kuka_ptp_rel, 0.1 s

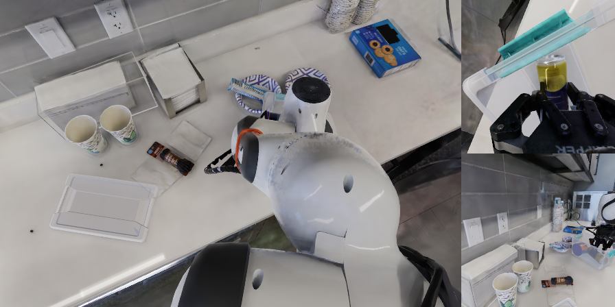R joints -15 6 -9 -140 -2 147 27, 443 -203 68, -1 -3 -100, 76 65 -3, 43. Camera 159 14 863, 39 -8 -92, -20 -98 0

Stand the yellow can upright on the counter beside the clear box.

PTP_REL {A1 -0.01, A2 0.03, A3 0.04, A4 0.02, A5 -0.03, A6 0.13, A7 0.35}
GRIP(42.7)
